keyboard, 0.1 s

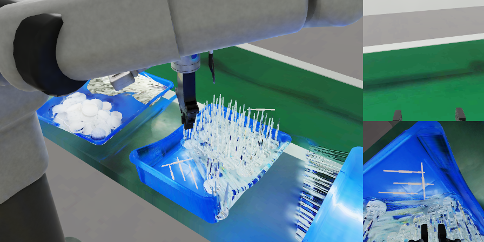R 14 518 662, 3 100 0, -28 1 96, 13. L -168 529 1086, 67 32 67, 70 1 -71, 70. Camera 634, 0 62 79, 100 -1 0

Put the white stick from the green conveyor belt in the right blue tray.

R> d12 r6 w12 i1 e1 l1
